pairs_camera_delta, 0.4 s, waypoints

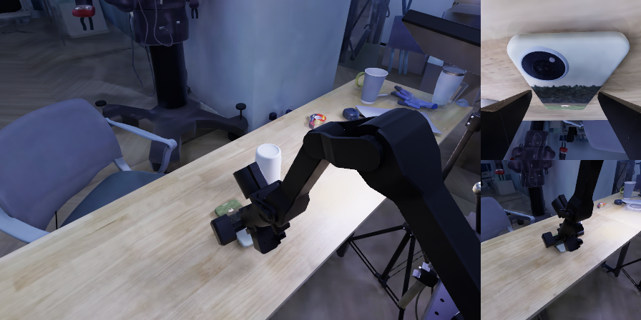R 1 156 734, -32 30 90, -85 32 -41, 85. Camera 595, 0 -78 -62

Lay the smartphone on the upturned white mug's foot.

position x=-1 y=+0 z=+1 grip=-5
